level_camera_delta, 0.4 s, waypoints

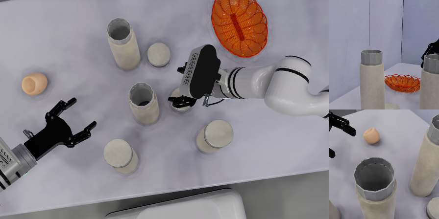R 30 1038 219, -53 83 15, 30 1 95, 63. L -182 1045 154, 74 23 63, 66 -2 -75, 63. Camera 1214, 0 99 16, 100 0 0

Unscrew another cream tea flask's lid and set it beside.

R455412399498487486501 L495499400499507501501
